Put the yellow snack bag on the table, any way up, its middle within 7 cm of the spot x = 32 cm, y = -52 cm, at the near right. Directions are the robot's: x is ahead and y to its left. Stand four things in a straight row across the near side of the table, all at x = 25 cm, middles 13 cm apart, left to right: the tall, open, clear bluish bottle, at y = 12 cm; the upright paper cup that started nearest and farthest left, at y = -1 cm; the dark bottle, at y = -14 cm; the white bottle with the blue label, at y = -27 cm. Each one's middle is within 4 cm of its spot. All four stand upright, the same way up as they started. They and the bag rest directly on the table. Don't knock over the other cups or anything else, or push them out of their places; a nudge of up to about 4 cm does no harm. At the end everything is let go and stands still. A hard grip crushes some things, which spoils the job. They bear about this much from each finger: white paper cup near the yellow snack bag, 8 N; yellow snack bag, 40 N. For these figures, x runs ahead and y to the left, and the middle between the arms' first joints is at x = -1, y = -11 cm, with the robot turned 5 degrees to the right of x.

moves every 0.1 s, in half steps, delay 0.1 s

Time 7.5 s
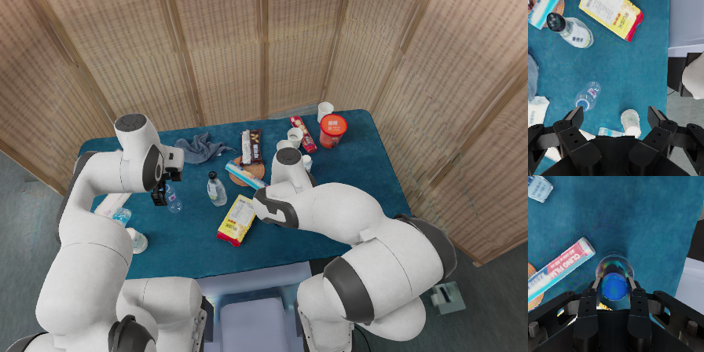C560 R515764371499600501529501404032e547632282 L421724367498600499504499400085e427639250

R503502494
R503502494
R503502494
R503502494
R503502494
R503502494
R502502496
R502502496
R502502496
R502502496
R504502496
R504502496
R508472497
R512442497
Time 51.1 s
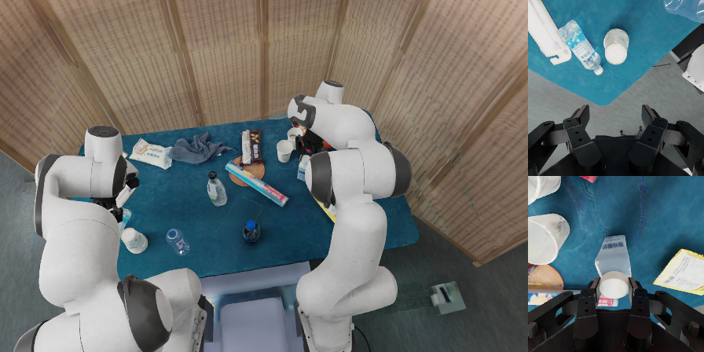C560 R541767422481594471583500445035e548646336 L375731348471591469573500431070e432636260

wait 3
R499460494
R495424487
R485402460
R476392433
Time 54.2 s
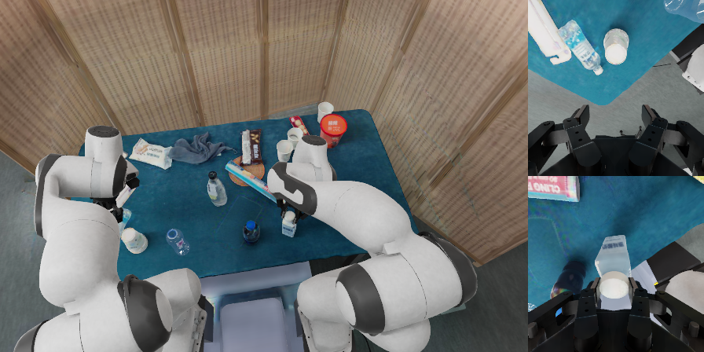C560 R520757356485594471585497447035e553633276 L375731348471591469573500431070e432636260

R481534492499502506490
R483534494499502506490
R482532496499502506490
R482534498499502506490
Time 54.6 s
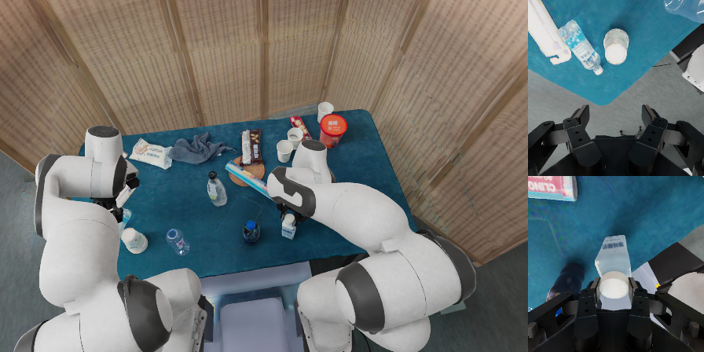C560 R520760355484595472584498446035e552632277 L375731348471591469573500431070e432636260

R482534498499500506490
R482530496499500506490
R482524496497500508490
R484518496497500508490
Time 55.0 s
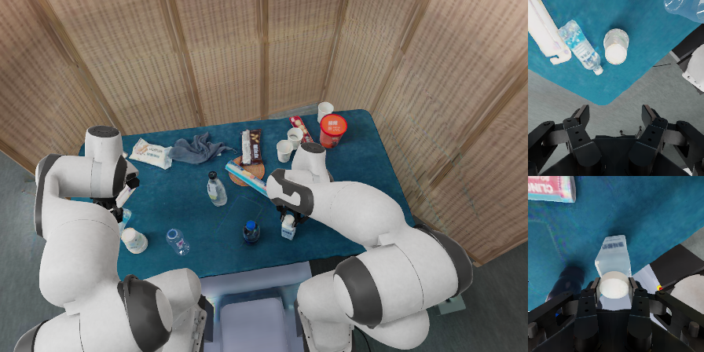C560 R520763356484595472584497445035e552632279 L375731348471591469573500431070e432636260

R484514496499500508490
R484512498499500508490
R484512498499500508490
R488512499
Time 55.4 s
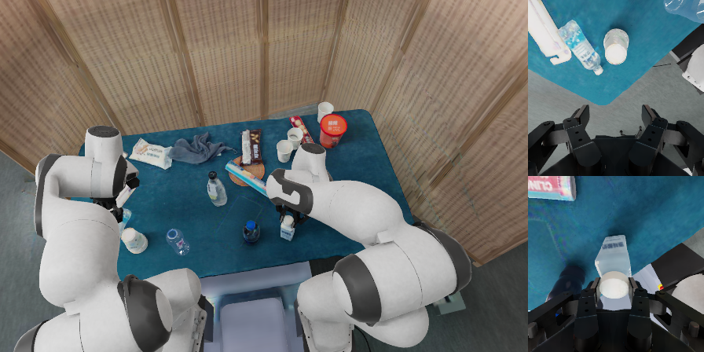C560 R519763355483594471584499445035e552632280 L375731348471591469573500431070e432636260

R494514497
R496514498
R498510498
R498504500
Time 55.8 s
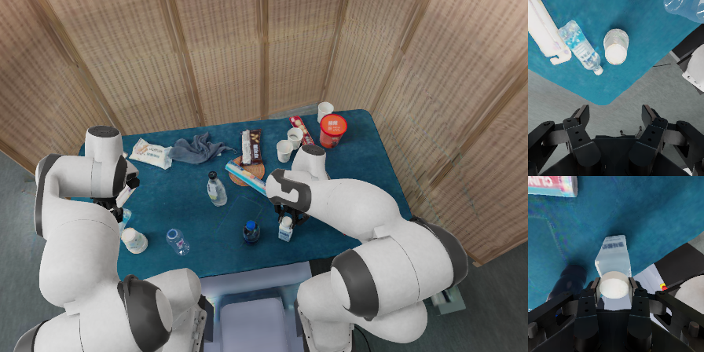C560 R518765355481594471584500445035e551632282 L375731348471591469573500431070e432636260

R498500500502500500530
R498498500502500500530
R498496500502500500530
R500496498500500500523
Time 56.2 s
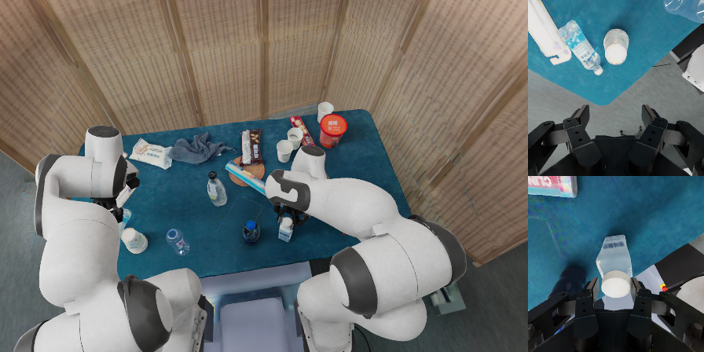C560 R518766355481594471584500445048e551632283 L375731348471591469573500431070e432636260

R500496498500500500511
hold
hold
hold
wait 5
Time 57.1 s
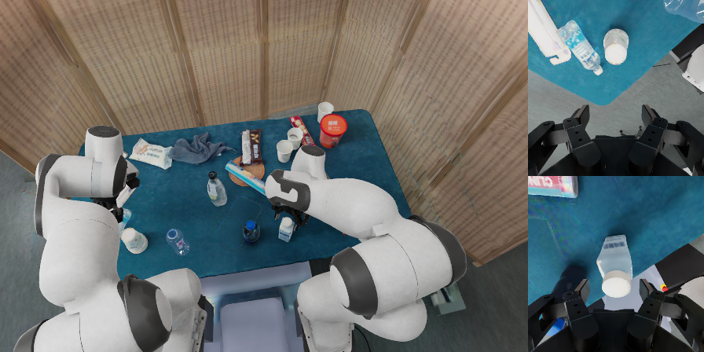C560 R518766355481594471584500445065e551632283 L375731348471591469573500431070e432636260

hold
hold
R500500496
R500500496
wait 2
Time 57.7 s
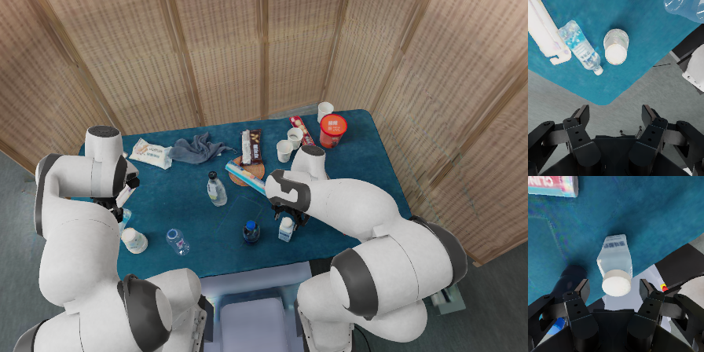C560 R518766355481594471584500445065e551632282 L375731348471591469573500431070e432636260

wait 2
R509466513502498498500
R515432526
R518428556506494497520
R524434585511492493520
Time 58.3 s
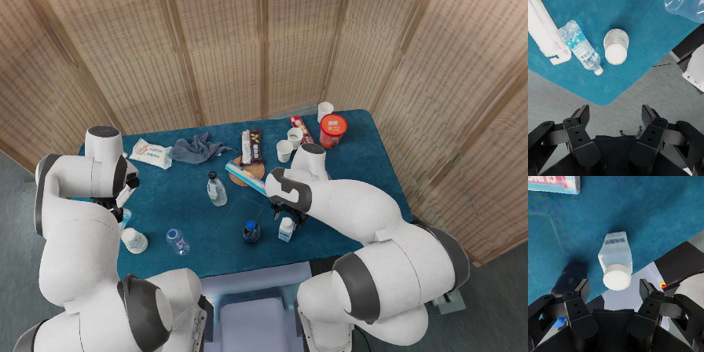C560 R517762356481594471584501446065e551632281 L375731348471591469573500431070e432636260

R528452604511490491519
R526476586507492491507
R524496589503490490500
R523512597503488490500
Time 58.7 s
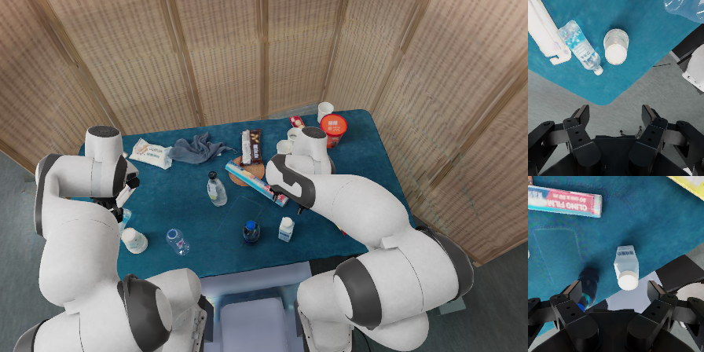C560 R518752366483596478586504449085e552632279 L375731348471591469573500431070e432636260

R521520611503486490500
R521524601503488492500
R522528609505488493500
R523530615507488491500
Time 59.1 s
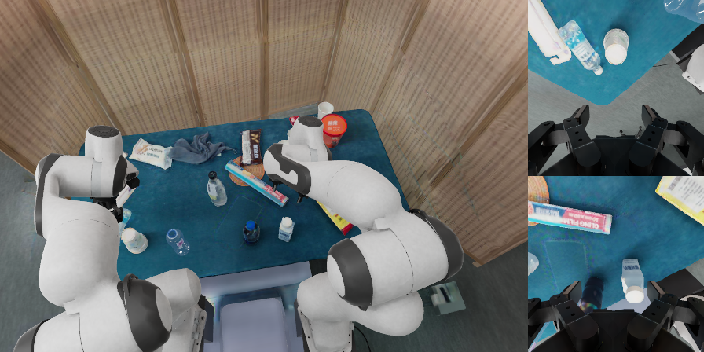C560 R518752377486597480588503453085e550632287 L375731348471591469573500431070e432636260

R524528626509486491500
R522526609507488491500
R521528611507488491500
R521530615507486491500
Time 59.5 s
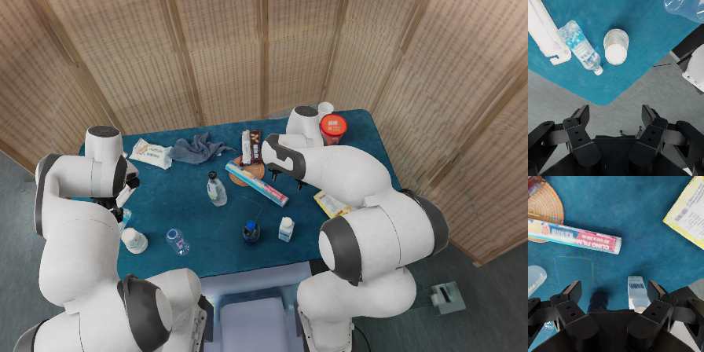C560 R519753389488598483590503457085e548632298 L375731348471591469573500431070e432636260

R522530625509486491500
R522528609509488491500
R523530613509488491500
R523532615509486491500
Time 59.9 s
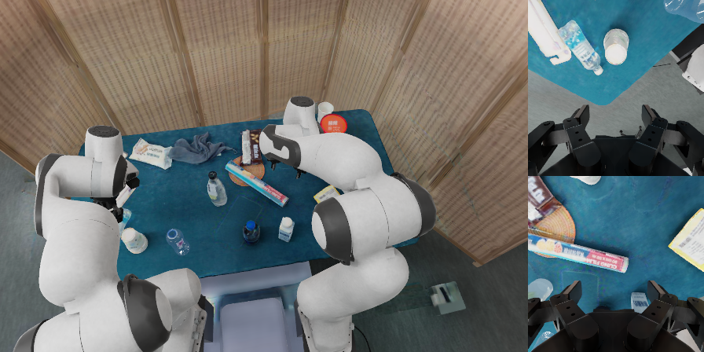C560 R519753401491599487592503462085e546634307 L375731348471591469573500431070e432636260

R524530626509486491500
R524530609509488491500
R523532613509488491500
R523534617509486491500
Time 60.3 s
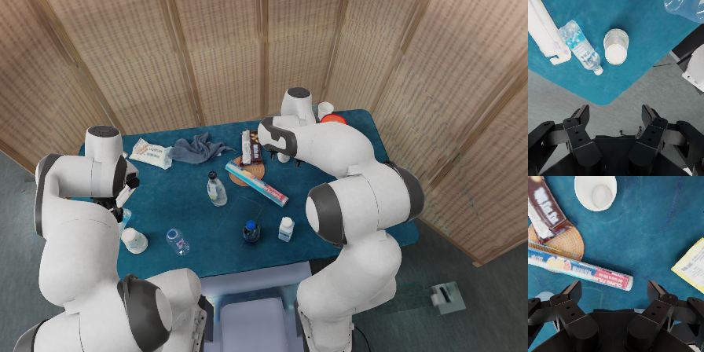C560 R519754413493599491594503466085e544636315 L375731348471591469573500431070e432636260

R524534626511486489500
R523532611509488491500
R523544611509488491500
R523552613509486491500
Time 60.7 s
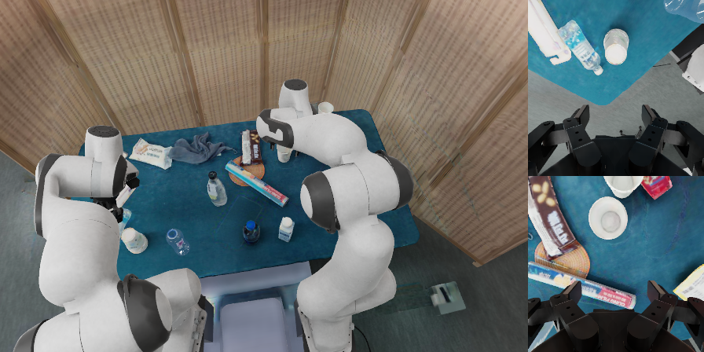C560 R519755426496600495596503471085e542640323 L375731348471591469573500431070e432636260

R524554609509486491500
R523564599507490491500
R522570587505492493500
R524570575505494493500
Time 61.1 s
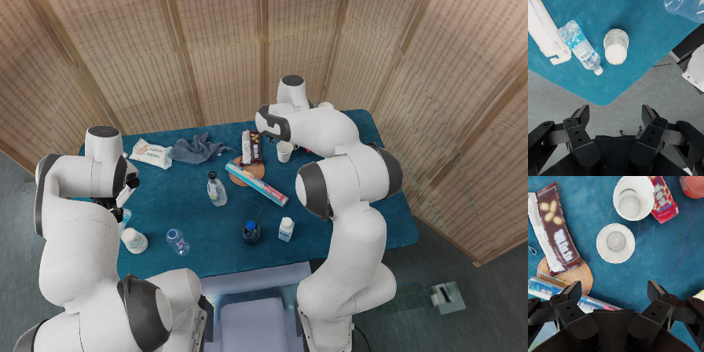C560 R520759436497600498597502475085e541644332 L375731348471591469573500431070e432636260

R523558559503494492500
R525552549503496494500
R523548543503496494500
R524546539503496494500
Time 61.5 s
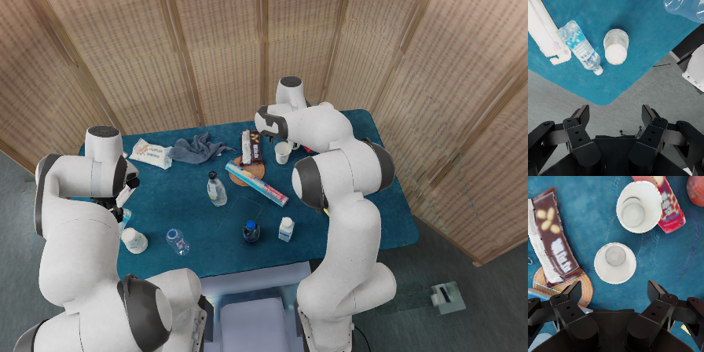C560 R520765441498600498597502475085e540648337 L375731348471591469573500431070e432636260

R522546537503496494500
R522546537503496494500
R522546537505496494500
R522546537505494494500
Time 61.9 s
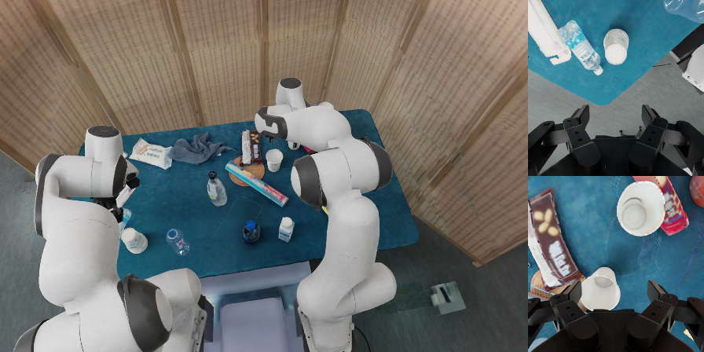C560 R520768442498600498597502475085e540650339 L375731348471591469573500431070e432636260

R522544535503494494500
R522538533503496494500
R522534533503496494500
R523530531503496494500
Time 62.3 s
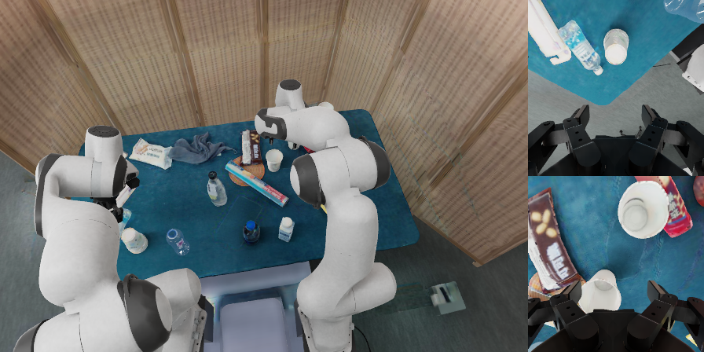C560 R519770443498600498597502476085e540651340 L375731348471591469573500431070e432636260

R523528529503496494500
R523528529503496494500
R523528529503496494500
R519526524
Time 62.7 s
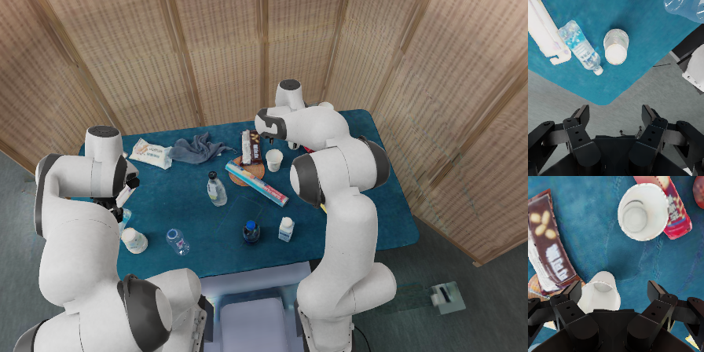C560 R520770444499600499597501476085e540651341 L375731348471591469573500431070e432636260

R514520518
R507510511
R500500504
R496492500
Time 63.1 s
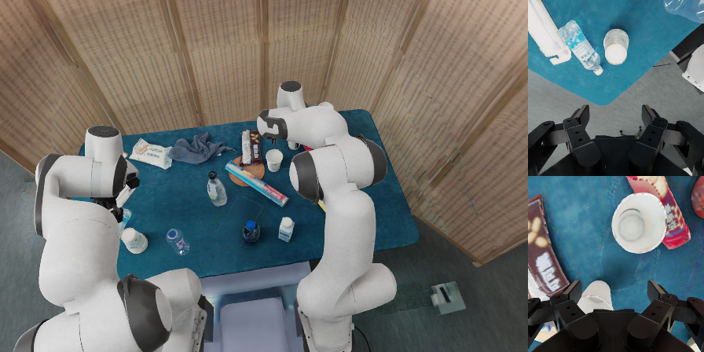C560 R523774447500600499597499477085e540654344 L375731348471591469573500431070e432636260

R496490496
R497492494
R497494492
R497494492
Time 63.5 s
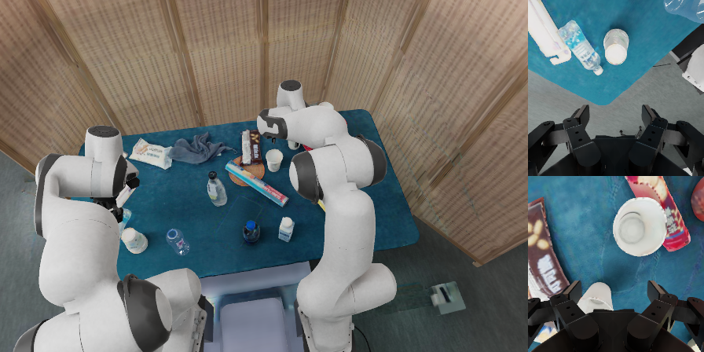C560 R523774448500600500597500477085e540654345 L375731348471591469573500431070e432636260

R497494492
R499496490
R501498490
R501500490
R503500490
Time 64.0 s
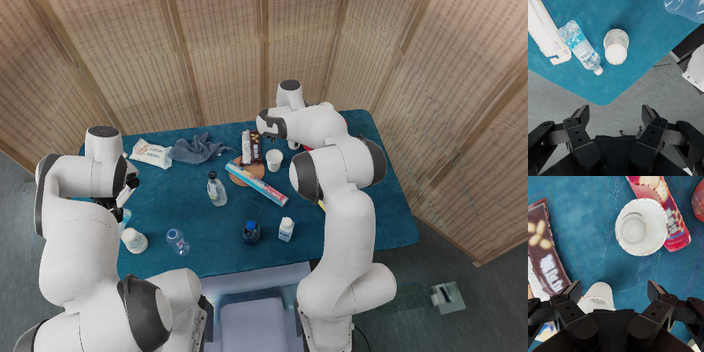C560 R522773448500600500597500478085e540654344 L375731348471591469573500431070e432636260

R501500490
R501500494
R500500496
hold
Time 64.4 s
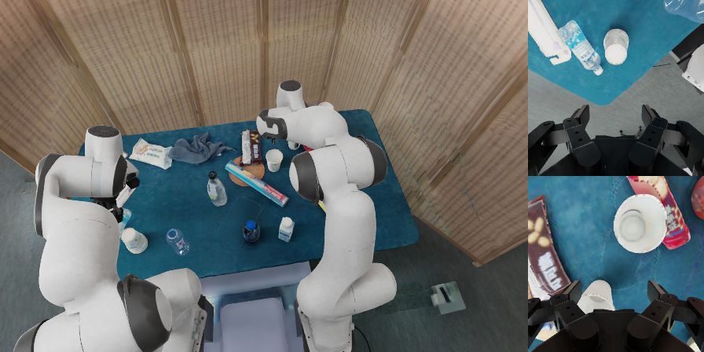C560 R522773447500600500597500478085e540654344 L375731348471591469573500431070e432636260

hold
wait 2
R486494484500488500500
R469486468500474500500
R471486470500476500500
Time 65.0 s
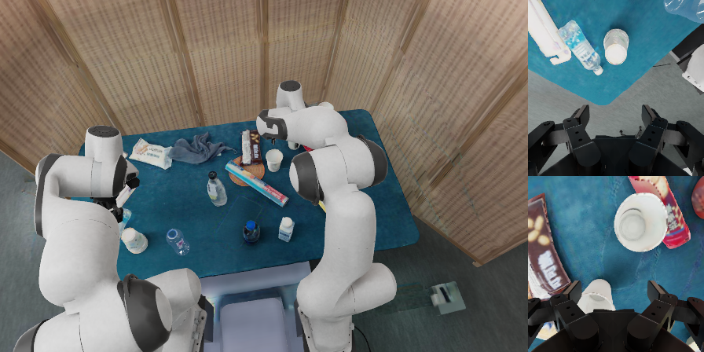C560 R522773446500600499598499480085e540653343 L375731348471591469573500431070e432636260

R466488464502472500500
R470494464502472500500
R472498467502472500500
R480502480502480500500
